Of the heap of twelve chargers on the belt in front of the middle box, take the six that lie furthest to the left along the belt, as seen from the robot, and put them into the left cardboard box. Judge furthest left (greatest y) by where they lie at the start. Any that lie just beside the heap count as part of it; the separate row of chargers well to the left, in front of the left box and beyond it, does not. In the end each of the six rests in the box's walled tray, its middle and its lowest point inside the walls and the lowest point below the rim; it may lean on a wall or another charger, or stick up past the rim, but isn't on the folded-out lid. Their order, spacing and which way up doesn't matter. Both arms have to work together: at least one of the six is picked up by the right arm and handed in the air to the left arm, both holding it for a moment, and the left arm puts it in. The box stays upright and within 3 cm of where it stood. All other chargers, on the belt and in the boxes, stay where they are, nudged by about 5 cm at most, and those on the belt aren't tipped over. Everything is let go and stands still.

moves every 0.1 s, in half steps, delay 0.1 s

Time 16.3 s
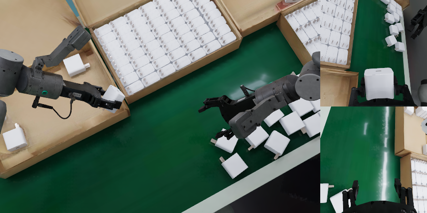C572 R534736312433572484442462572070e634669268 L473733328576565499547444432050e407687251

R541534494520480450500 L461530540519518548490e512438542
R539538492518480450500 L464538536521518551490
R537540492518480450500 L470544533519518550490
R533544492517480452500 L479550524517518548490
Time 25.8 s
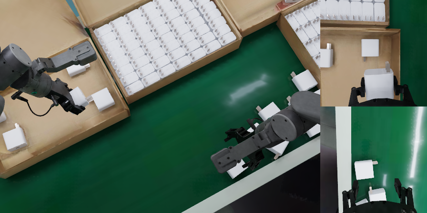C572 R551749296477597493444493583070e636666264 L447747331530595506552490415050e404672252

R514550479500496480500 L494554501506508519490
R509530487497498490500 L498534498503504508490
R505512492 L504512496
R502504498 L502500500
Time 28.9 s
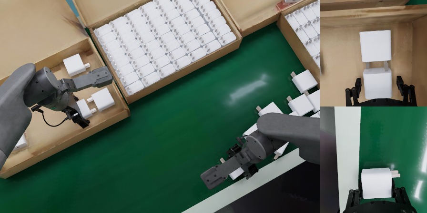C572 R555770292491599492442501581049e631673272 L446770331518598509547499412070e407680255

R491426513501502508490 L502426502499498494500
R473430523499504526490 L514424500494492477500
R456436531498506540490 L523426494488486462500
R453446541499510550490 L527432493485482454500
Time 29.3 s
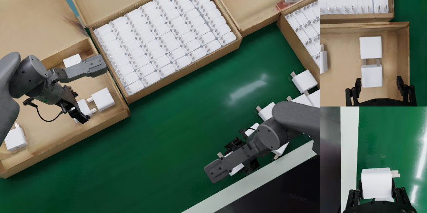C572 R550756293477597490443495582049e634669267 L449755329530595505550489414070e405675253

R449452541496510556490 L533438490481480450500
R452460537494510554490 L540448484479480449500
R448462539496510554490 L546452483481480450500
R448466537494510556490 L550456481482480448500
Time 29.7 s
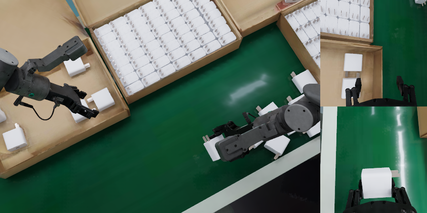C572 R537745301440579489454476585049e638669261 L459742327563577499551458425070e404677250

R448466537492510555490 L551460479480480447500
R444470536492510555490 L553466478479480449500
R440470534494508556490 L557468478479482449500
R440474530492508555490 L559474476480482447500
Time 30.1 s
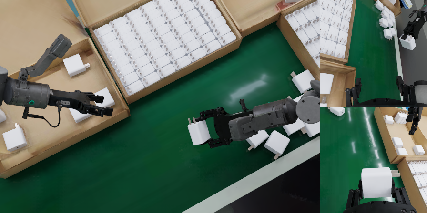C572 R524736308411546491473464589049e636673263 L471732323588547501538430440070e403684245

R439474527492508555490 L561474476480482447500
R437476523492508553490e459576530 L561480476479482449500
R435472523492508553490e449586525 L565480477480482447500
R442476518493506542490 L567488477482486458500
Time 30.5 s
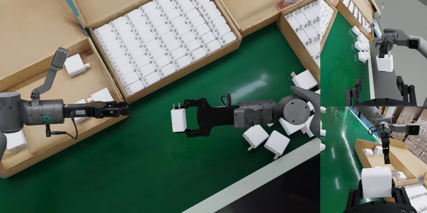C572 R511728314400506495493461592049e629684270 L484725319599510511514412455070e404693239

R447480510495504526490 L571492480487490468500
R471486507499502512490 L570492488494496483500
R492496503 L572500490
R502500504 L555494496
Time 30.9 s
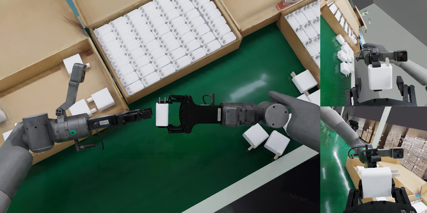C572 R503725315401489497501463593049e622693273 L498724316598493517500407463070e406701236

L541496496
L520498500
L508498499
hold
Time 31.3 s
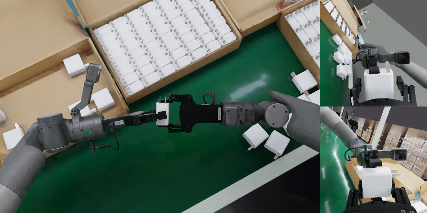C572 R503725316401489497502463593049e622693273 L505724316598492516499407463070e408703237

hold
L500500500500500500460
L500500500500500500460
L500500500500500500460
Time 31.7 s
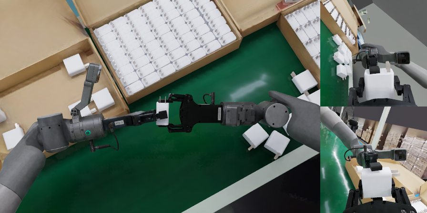C572 R503725316401489497502463593049e622693273 L505724316598492517499407463054e408703237

L500500500500500500460
L500500500500500500460
L500500500500500500460
hold
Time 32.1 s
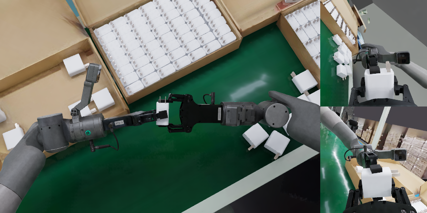C572 R503725316401489497502463593049e622693273 L505724316598492517499407463051e408703237

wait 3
R502500500500500500523
R502500500500500500523 L498500500
R520502500500500500520 L478500500
R538502500500500498505 L456500501
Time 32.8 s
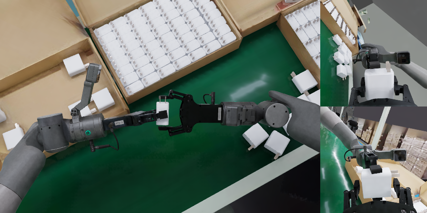C572 R503724316401489497502463593068e622693273 L505724316598492516499407463051e408703237

R552508500509494491500 L437504509503502510490
R555508496520488486500 L432504515508506519490
R556510502530482479500 L429500522511508527490
R556512502539476474500e510482499 L431504525512510534490
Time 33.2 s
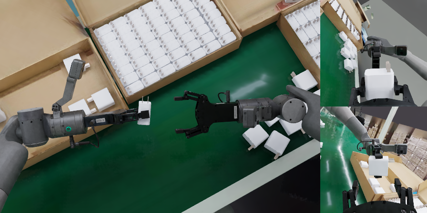C572 R514726314401497489492454588070e626689271 L493725317599501512506409460051e405698238

R556510506543474473500e506484501 L430502529516510536490
R553510508543474473500 L432502531516512536490
R554512506545472471500 L434504533516512538490
R553510508545472471500 L438504535516512538490
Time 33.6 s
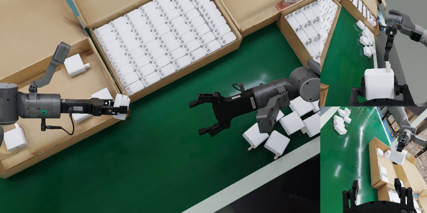C572 R525730313407523472463434566070e628685272 L479728322596527505526418449051e404690243

R554512506545472473500 L438504533514512536490
R552512504545472473500e509488495 L438506535514512536490
R550512503543472471500e509490493 L440508536516512538490
R548514501543472473500 L442510536516512538490
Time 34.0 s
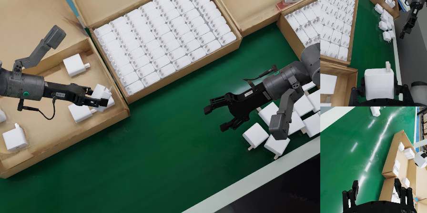C572 R537734314423553466437429532070e629680272 L465731328585553500541433438051e405681251

R550516499545472473500 L442512536514514538490
R550516499543472473500 L442514536514514538490
R548518499543470473500 L442516538516512538490
R548520499543470473500 L442518536514512538490
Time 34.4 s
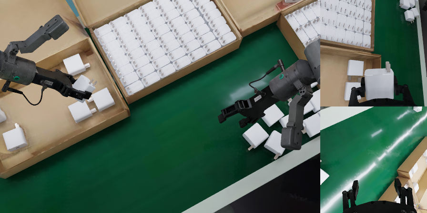C572 R548739314444578473420441494070e632678269 L453735335567574499550454427051e408673258

R545522497541472472500 L444522534514514538490
R545524497541472472500 L448524535514514538490
R543526495541470472500 L448532535514512538490e518472520
R545528493541470472500 L452536533514512538490e516474518
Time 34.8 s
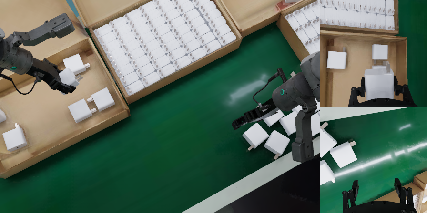C572 R559744315467594492414467460070e635676264 L442741342544590502552477418051e412669262

R537532490537472476500 L453542527512512536490
R535536490533476477500 L463548524511512531490
R527542489522484484500 L476554514508508521490
R517548488511490493500 L487556505505504511490
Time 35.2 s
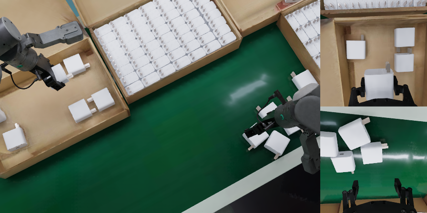C572 R567751315485598515420497440070e638675258 L433750348521597509549497413051e415667266

R509530491 L492534499
R503512490 L496512500
L496500502
hold
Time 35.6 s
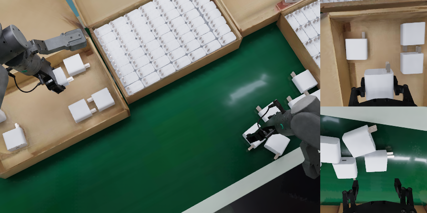C572 R569756314486597518422500437070e639675255 L432756349518598510548500412051e416669266

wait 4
R496524500 L500524500
R492548499 L502548500
R492564495 L504564498
R496570496 L504568500
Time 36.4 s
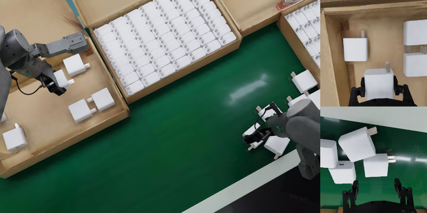C572 R568762315486597518422501437070e638677256 L432762349518598510548500412051e417672267

R500556496 L502554500
R500538496 L504538498
R500518500 L502516500
R498506498e497496510 L502504500
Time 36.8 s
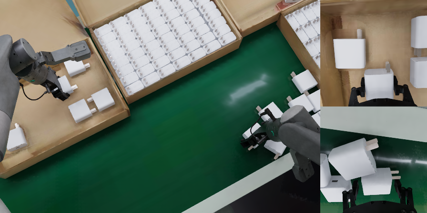C572 R568772314486597518422500437070e637681257 L432772348518598510548500412051e420677268

Re497494508
R502498504
R500498504
R500498504
